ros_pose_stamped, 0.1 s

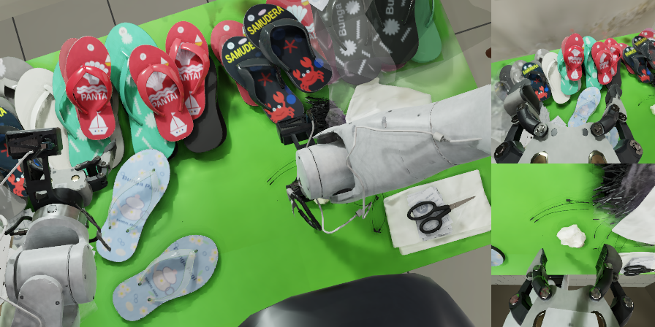R 308 -134 50, 0 0 -100, 2 -100 0, 99. L 456 246 236, 80 -11 -58, -14 -99 0, 120. Camera 217 28 1181, 15 -4 -99, -26 -96 0
right_pose: {position: {x: 0.3084, y: -0.1336, z: 0.0497}, orientation: {x: -1.000, y: -0.011, z: -0.001, w: 0.002}}
right_gripper: {position: 0.0989}
left_pose: {position: {x: 0.4565, y: 0.2458, z: 0.2356}, orientation: {x: 0.888, y: -0.063, z: 0.454, w: 0.032}}
left_gripper: {position: 0.1202}

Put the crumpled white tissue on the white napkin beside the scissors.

right_pose: {position: {x: 0.3081, y: -0.1325, z: 0.0464}, orientation: {x: -1.000, y: -0.012, z: 0.000, w: 0.001}}
right_gripper: {position: 0.0998}
